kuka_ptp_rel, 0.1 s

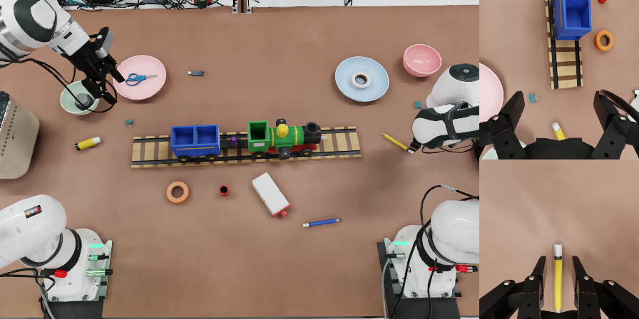R joints -14 -6 11 -163 -15 151 138, 332 -565 58, -10 -14 -99, -78 62 -1, 32. L joints 29 -6 -36 -130 -29 109 95, 428 372 244, -25 -37 -89, -97 3 26, 87. Camera -94 16 1035, 36 1 -93, -1 -100 -1

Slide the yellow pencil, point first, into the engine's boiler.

R: PTP_REL {A1 -0.45, A2 1.37, A3 -0.01, A4 0.06, A5 -1.43, A6 1.21, A7 0.95}
R: GRIP(32.4)
L: GRIP(87.1)
